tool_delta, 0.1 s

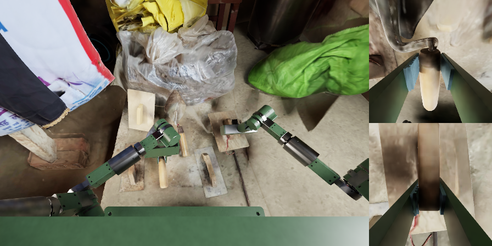R 250 796 514, -4 89 45, 100 0 8, 21. L -113 820 362, -9 99 -6, 98 10 17, 32. Base. Camera 875, 0 81 58, 100 0 0

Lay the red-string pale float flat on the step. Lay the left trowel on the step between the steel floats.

R505500510499495500479 L492501505498495501468 B500500500
